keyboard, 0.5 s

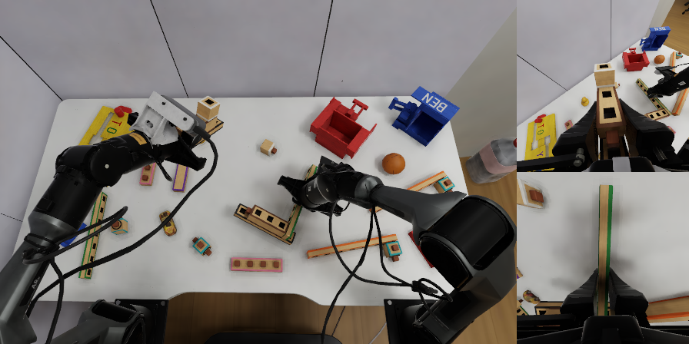R 78 808 270, -23 96 14, 87 27 -42, 15. L -151 549 327, 42 66 62, 81 3 -58, 31. Camera 854, -3 92 40, 100 4 0

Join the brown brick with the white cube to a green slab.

R> d45 r38 s26 i6 e7 j9 x15 L> d46 r46 s20 i8 e13 j3 x31
